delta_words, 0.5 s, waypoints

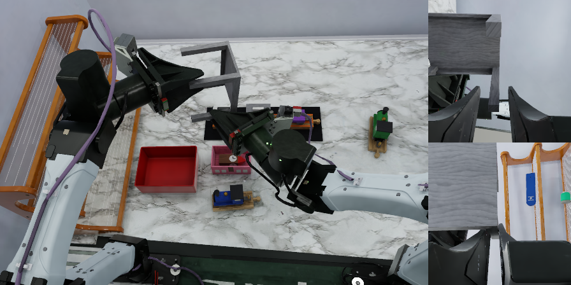R -64 586 405, -55 -6 83, -13 99 -1, 12. L -89 476 410, 82 13 56, 13 -99 4, 34. Camera 865, -10 86 50, 99 12 0

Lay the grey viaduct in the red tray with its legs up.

R right 0 tipaway 0 close 12 L right 2 up 2 near 6 tipaway 1 cw 1 close 1
